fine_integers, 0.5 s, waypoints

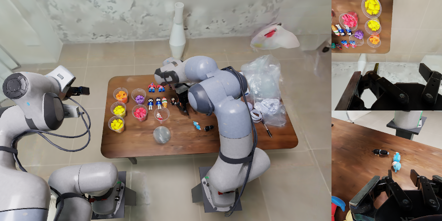R 394 -191 68, -73 -38 -56, -48 88 2, 47. L 353 362 394, 50 -2 -87, 0 100 -2, 88. Camera -117 -1 1090, 46 -3 -89, -6 -100 0
39351,-19108,6788,5451,-21086,2624,4665,35308,36229,39427,-86,26215,-285,8800

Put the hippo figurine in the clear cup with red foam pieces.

33762,-21907,1433,5240,-21132,2674,4739,35310,36227,39434,-84,26214,-284,8800
